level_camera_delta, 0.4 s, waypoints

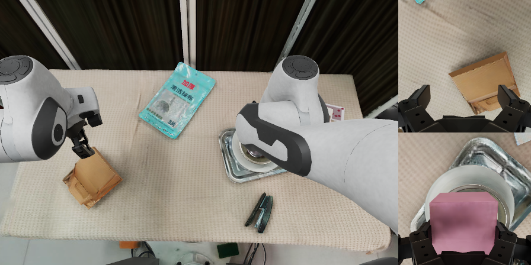R 203 768 313, 1 100 0, 76 -1 -65, 66. L -308 702 259, 0 100 0, 37 0 -93, 85. Camera 892, 0 93 37, 100 -1 0

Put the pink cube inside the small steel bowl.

R503496483499499501460 L500500500500500500499
